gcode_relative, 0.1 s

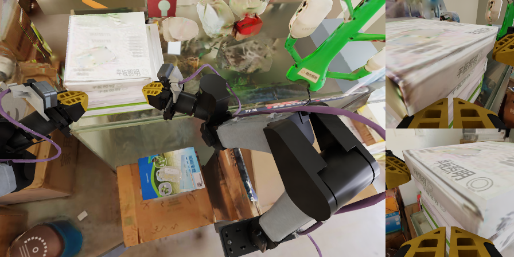R 408 -28 162, 54 84 -7, 84 -54 -2, 0. L 411 127 168, 57 -82 -5, -82 -57 1, 0. Camera 96 -22 615, 37 -20 -91, -23 -97 12

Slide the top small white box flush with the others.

T1 G91 G1 X2.9 Y-1.2 Z0.3 A0.1 B-0.1 C-1.4 S0.0
T2 G91 G1 X1.4 Y-0.8 Z0.1 A0.0 B0.1 C0.8 S0.0
